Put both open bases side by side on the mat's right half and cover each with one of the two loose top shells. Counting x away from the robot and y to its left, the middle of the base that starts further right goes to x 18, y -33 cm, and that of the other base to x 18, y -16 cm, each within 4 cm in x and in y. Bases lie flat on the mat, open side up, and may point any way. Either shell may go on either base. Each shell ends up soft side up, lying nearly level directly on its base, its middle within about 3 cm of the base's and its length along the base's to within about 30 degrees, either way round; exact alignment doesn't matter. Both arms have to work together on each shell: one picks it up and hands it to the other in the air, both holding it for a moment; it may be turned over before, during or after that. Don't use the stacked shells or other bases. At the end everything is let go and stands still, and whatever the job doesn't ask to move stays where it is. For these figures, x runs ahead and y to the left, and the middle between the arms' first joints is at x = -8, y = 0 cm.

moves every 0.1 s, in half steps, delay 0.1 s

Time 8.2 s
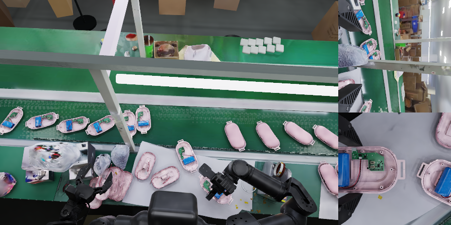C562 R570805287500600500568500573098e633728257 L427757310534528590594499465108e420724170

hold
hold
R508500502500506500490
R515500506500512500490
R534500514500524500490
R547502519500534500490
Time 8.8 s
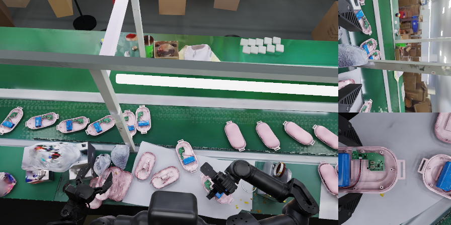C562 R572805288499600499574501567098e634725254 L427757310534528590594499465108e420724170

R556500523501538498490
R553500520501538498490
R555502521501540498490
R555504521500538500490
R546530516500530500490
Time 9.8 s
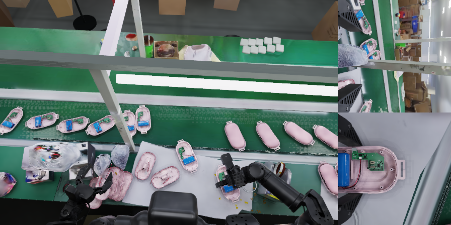C562 R590815295500600500596499528098e638718245 L427757310534528590594499465108e420724170

R498502499499500502509
R501502498498500499505
hold
hold
hold
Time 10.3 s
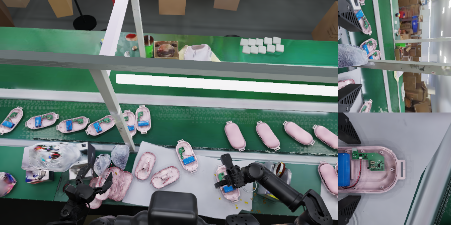C562 R590816295500600500596500528108e638718245 L427757310534528590594499465108e420724170

hold
R500486500
R500472500
R503442504
R503420504
R502446508
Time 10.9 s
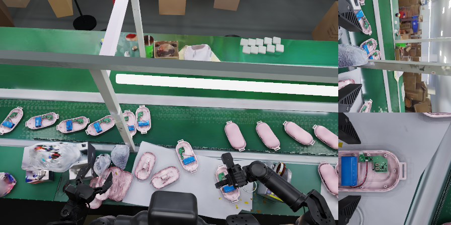C562 R590806294500600498596500528108e639717244 L427757310534528590594499465108e420724170

R502482508
hold
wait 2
R488500509 L507508508495502502500
R474500518 L514516517489502503500
R452500531501498503500 L528522524485506508500e427466531
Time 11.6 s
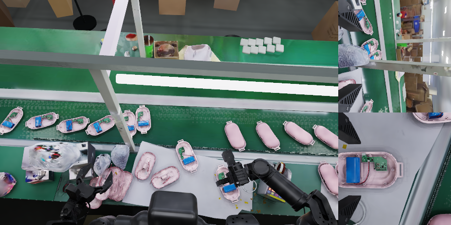C562 R588803297501600500596499528108e638718247 L428759312533532589594499465108e415723173

R442500539 L537530529480506507500e410462545
R442502539501496503500 L539532525478508506500
R441502538 L544532519478508506500
R439500542500496500500 L548534517478508506500
R437500541 L551532514479508505500
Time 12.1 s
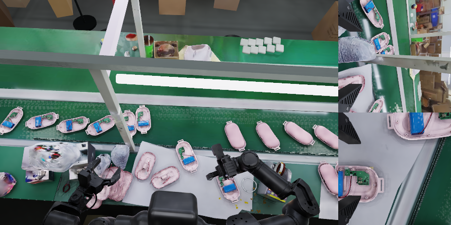C562 R574803307501600500595499531108e632727259 L437768318535550579592496461108e397719185

R437502541 L554532509479508505500
R439502542499496502500e463502564 L562536504479508505500
R439500542e465490565 L561536501480508503500
R444496545 L562536499480506503500e445496598
R440498543501496498500 L558540497480504503500e451496608
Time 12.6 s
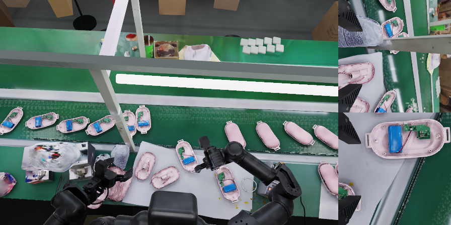C562 R559803317500600500595500532108e622730275 L452777319537565566591491459108e381719208

R440502540 L561542492480506503500
R439502542e453480557 L556546496478504506500
R439500542500496500500e453470557 L557546504479502509500
R447496547 L556544505482502508500
R443498542 L546544511483500511500
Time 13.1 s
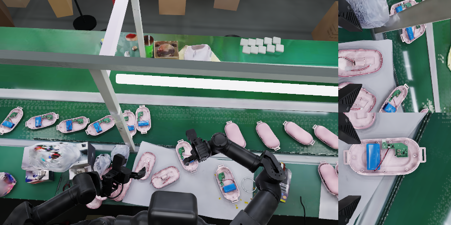C562 R544803328500600500594500535108e610728288 L466789319533578552590489459108e374718239

R445502539500498500500 L533542518483498514500
R451502532500496500500e453468541 L527534521486500513500
R463500526e465460531 L520526518490500510500
R490496519 L514522521493498510500
R498500508 L509520521493496510500
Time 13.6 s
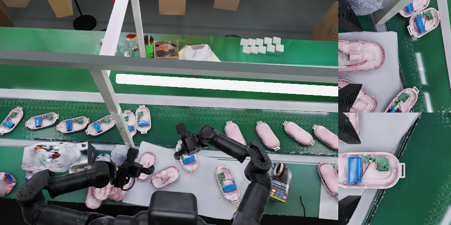C562 R534803335500600500593500537108e600724296 L473797323524587543592494461108e378716266

L506516519495496509500
Re502480505 L505512516496498507500
Re502476505 L505510512495498504500
L505508512497498505500
L503508511
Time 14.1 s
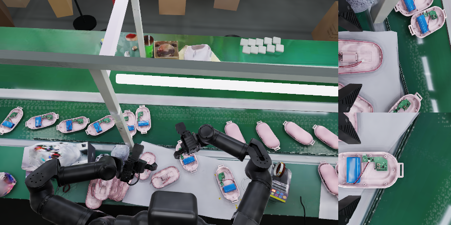C562 R534803335501600500593500537108e599721297 L474800327517590540593498464108e382715276

L504508509498500504500
L502508508495498504500
Re501484503 L502506508
Re501484503 L502502508
hold
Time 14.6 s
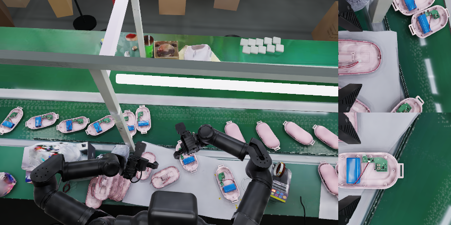C562 R534803335500600500593500537108e599720298 L475802328515591538593500464108e384715280

hold
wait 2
R499508497 L500506500
R499514497 L500512500
R501534498 L500526500
R503548499 L499540497499502502500
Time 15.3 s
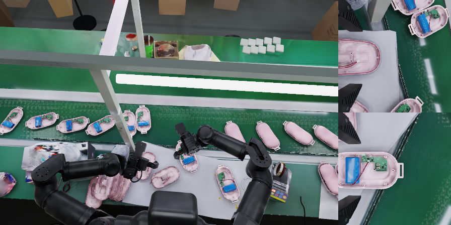C562 R534806335500600501593500537108e599721298 L475804329515591538593499465108e385716281

R505556496 L498550495
R504558497 L497552496499502502500
R502536496 L497534496
R502514496500502500474 L497514496500502500463
R502502501500502500474 L500502500500502500463
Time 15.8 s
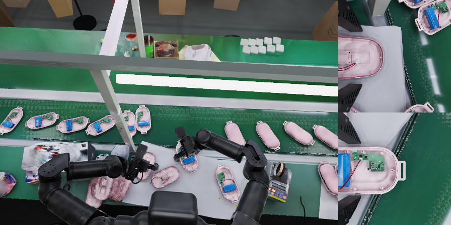C562 R534816335500600500593500537105e598725297 L475812329515591538593500463105e387719283

R504502500500500500477 L497502496500500500468
R503502499500500500484 L496502498500500500482
R503502499500500500484 L499502497500500500485
R503502499500500500484 L499502497500500500484
L499502497500500500484
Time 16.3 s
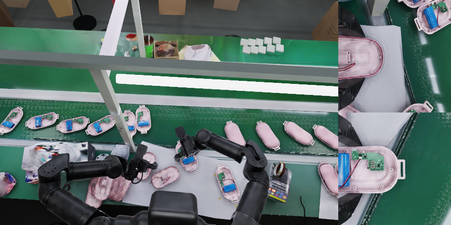C562 R534816335500600500593500537098e598724297 L475813329515591538593500463088e386718282

R503488499 L499490497
R503476499 L499476497
R503448504 L499446502
R502426505 L500424504
R502448508 L501446507
R502482508 L501480507
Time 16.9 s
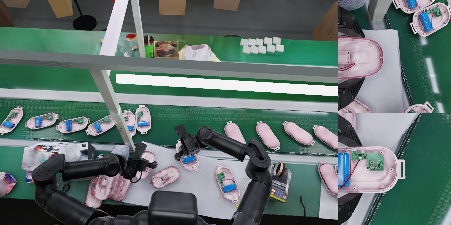C562 R534805334500600500593500537098e600721297 L475802329515591538593500463088e385716281

R504500502
R504500502
R504500502
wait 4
R510500485
R516500470500502500490
R520500450500504500490
R525500436500506500490
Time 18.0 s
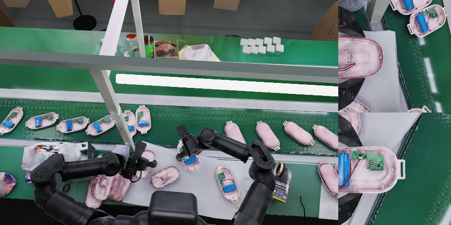C562 R537805329501600501594499535098e605720294 L475802329515591538593500463088e384715280

R525500432
R527500433497504501490
R528500431497504501490e548490462
R528502431497506501490e546488461
R530502432
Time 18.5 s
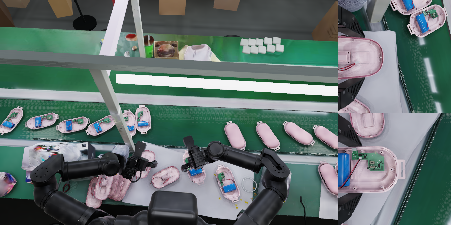C562 R544805313500600500595500531098e617720285 L475802329515591538593500463088e384715280

R532502433500504500490
R530504432500506500490
R521530445
R516556458
R508540473
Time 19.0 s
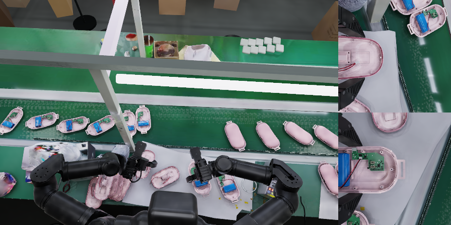C562 R550810300500600501596500528098e624721276 L475802329515591538593500463088e384715280

R503530486
R496534498
R498526495498502499514
R498508495497500501511
R498500499500500500509
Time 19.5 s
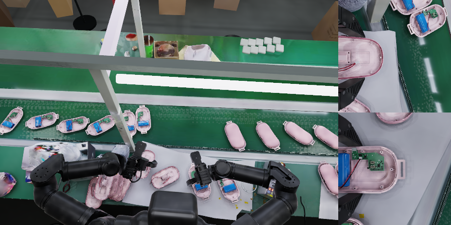C562 R551816298500600500596500528102e624724275 L475802329515591538593500463088e384715280

R498500499500500500505
hold
hold
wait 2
R498486499
R498472499
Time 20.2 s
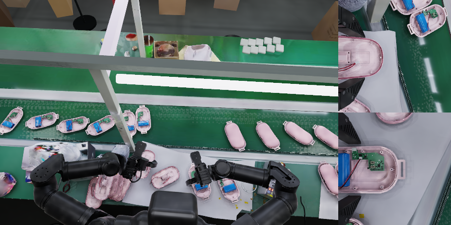C562 R551815298500600499596500528108e625723275 L475802329515591538593500463088e384715280

R501442503
R501420503
R500446509
R500482509e504482502
Re502488501
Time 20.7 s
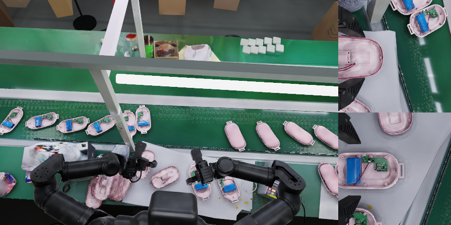C562 R550804298500600500596500528108e626719274 L475802329515591538593500463088e384715280

hold
hold
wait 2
R496494500499502506500 L508494498498498495490
R490490501500502513500 L515490494495498488490
R485480508498506524500 L527480492494496477490
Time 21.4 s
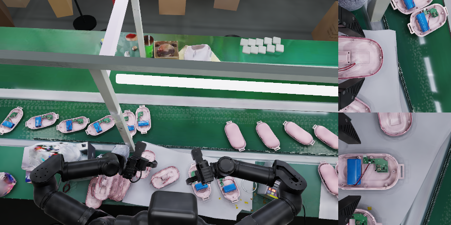C562 R549803298495600499596505527108e627717272 L477801328519591536593495463088e383715278

R478474511498508533500 L536472492493494467490
R481470515497508535500 L541472488492494464490
R481470515497508535500 L538472489492494464490
R481472515497508535500 L539472487492492464490
R482474513497508535500 L538474489491492466490
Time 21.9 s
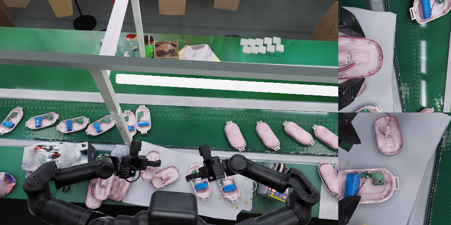C562 R541795300463593497590537521108e633715263 L487793325545583533588464469088e380716271

R482474513497508535500 L539474487489494465490
R482474513497508535500 L535474489490492463490
R481474510495510534500 L534476491490492463490
R481474510495510534500 L534478487489492465490
R481474510497508535500 L535478489491492466490
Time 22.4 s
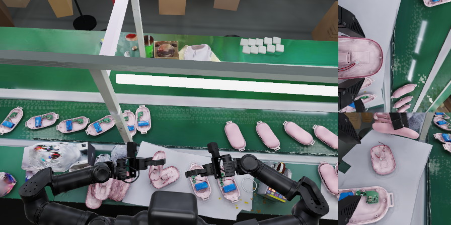C562 R534787302433575497574566514108e636714255 L497785323569566530572434478088e378718266

R481476510497508535500 L535478489491494466490
R482476508495508534500 L533480489489494465490
R481478510495508534500 L534480491489494465490
R481478510494508536500 L534482491489494465490
R480480507494506536500 L533480493489494465490
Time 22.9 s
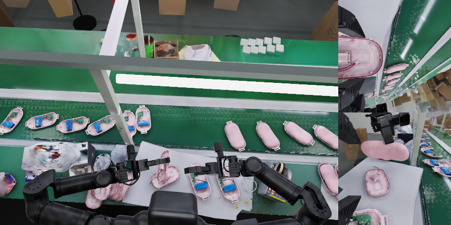C562 R526778304412547500547588508108e637716251 L506778321586541531547413487088e378722267

R480480507495508534500 L533482493489494465490
R478480506495508534500 L533480493489494465490
R477480506494506536500 L533482493489494465490
R477480506493506535500 L535482494489496465490
R477480506493506535500 L535482494489496465490
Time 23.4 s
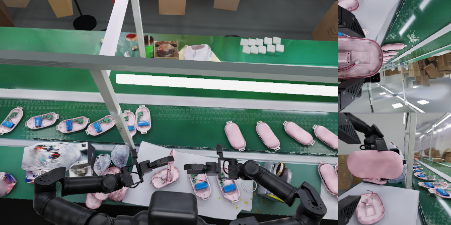C562 R520770307401515504515599502108e636719252 L515771320593513533515401496088e382727273

R477480506494506536500 L533478497491496466490
R486494501497504519500 L520490497494498481490
R495506497e497514496 L507502499
R501504498e499510493
R503504499
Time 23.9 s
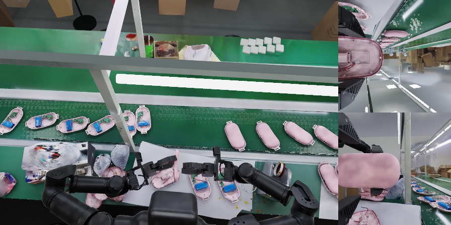C562 R517767307400499507499600500108e635723254 L519768319594500534500400500088e386731277

R503506499
R502504501
R502504501
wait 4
R491502500
R482502499
R479498498
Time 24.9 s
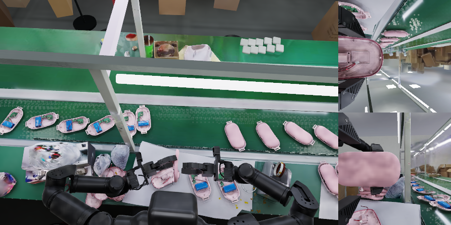C562 R515768308400501507501600500108e635724254 L519768319594500535500400500088e386732278

R483498498
R485498499497500501500
R485500499
R483500498
R488500498
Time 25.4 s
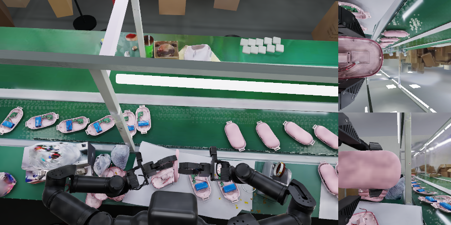C562 R512768308400500507500600499108e634725255 L519768319594500535500400500088e386732278

R492500498499498502463
R496500498499500502463
R498500499499500502468
R501500498500500500482
R501500498500500500485
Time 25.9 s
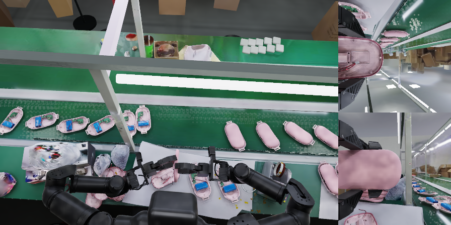C562 R511768308400500507500600499087e634726256 L519768319594500535500400500088e386732278

R501500498500500500485
R501500498500500500485
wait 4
L499500502500500500521
L499500502500500500521
L499500502500500500518
L500500500500500500509
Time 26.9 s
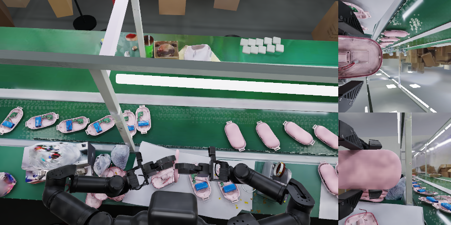C562 R511768307400500507500600499087e634726256 L520768319594500534500400500106e386731277

hold
hold
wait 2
R510504499498498495490 L478500502
R521508495499498488490 L458500502
R545516497504496475490 L453514499507508513500
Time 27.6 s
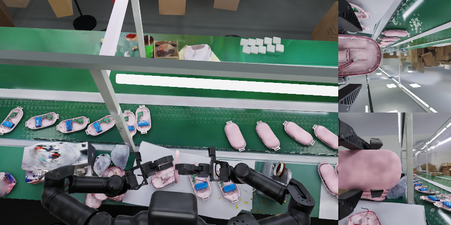C562 R513769306400504506504600499087e635724254 L515767320594500534500400500108e384730275

R559522491506494467490 L457524491513516525500
R568520496508496464490 L469526495518516530500
R568522491507494463490 L481526492518518530500
R568520491507494463490 L491524488518520530500
R567520493507494463490 L489522492519518528500
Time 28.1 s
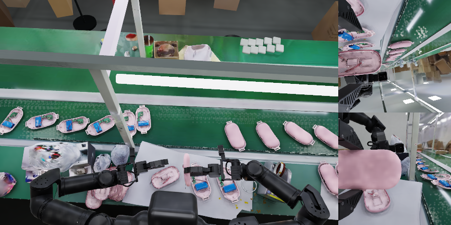C562 R529777303407536500536593504087e638716247 L509774316596521520524404484108e379723269

R567520493506494464490 L489522492519518528500
R567520493506494464490 L489524492518518530500
R567522493507494463490 L491520491518520530500
R566520492507494463490 L491520491519520528500
R566520492506494464490 L491520491521520529500
